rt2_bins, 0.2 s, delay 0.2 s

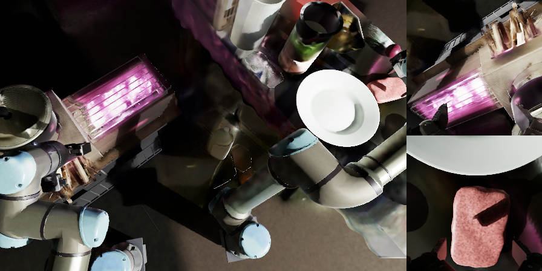R 423 -804 472, 4 -20 -98, 99 16 0, 87. L 372 300 425, 46 -1 -89, 3 100 0, 87. Camera 73 1 1214, 33 -13 -94, -17 -98 8

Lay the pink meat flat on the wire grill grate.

0 128 127 127 128 128 126 1 128 128 128 128 128 128 0
